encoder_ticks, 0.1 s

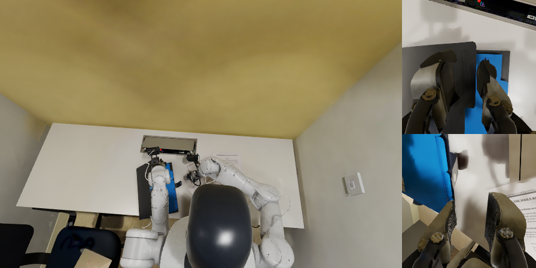R joints -26 -78 9 -75 12 35 53, 362 118 97, -10 52 -85, 24 -81 -53, 30. L joints 84 -97 -94 -117 105 6 -75, 438 319 163, 59 28 -76, 29 -95 -12, 20. Camera 75 31 1362, 43 3 -90, 7 -100 0
1755,1158,2149,1191,2185,2446,2646,30,3007,945,977,714,3248,2115,1189,20

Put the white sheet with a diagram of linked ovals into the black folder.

1756,1226,2160,1156,2194,2423,2659,30,3007,945,977,714,3248,2115,1189,17
